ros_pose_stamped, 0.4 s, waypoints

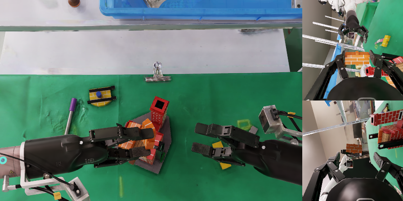R 401 -72 236, 26 96 -8, -17 -3 -98, 92. L 386 18 244, 19 -97 -13, -29 7 -96, 68. Camera 249 10 891, 33 1 -94, 2 -100 0
right_pose: {position: {x: 0.4012, y: -0.0719, z: 0.2358}, orientation: {x: -0.718, y: 0.154, z: -0.036, w: 0.678}}
right_gripper: {position: 0.0924}
left_pose: {position: {x: 0.3864, y: 0.0183, z: 0.2436}, orientation: {x: 0.172, y: -0.733, z: 0.658, w: 0.026}}
left_gripper: {position: 0.0679}

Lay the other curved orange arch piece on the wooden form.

right_pose: {position: {x: 0.4061, y: -0.0209, z: 0.2388}, orientation: {x: -0.682, y: 0.186, z: 0.019, w: 0.707}}
right_gripper: {position: 0.0923}
left_pose: {position: {x: 0.3874, y: 0.0184, z: 0.2457}, orientation: {x: 0.172, y: -0.732, z: 0.659, w: 0.025}}
left_gripper: {position: 0.0546}
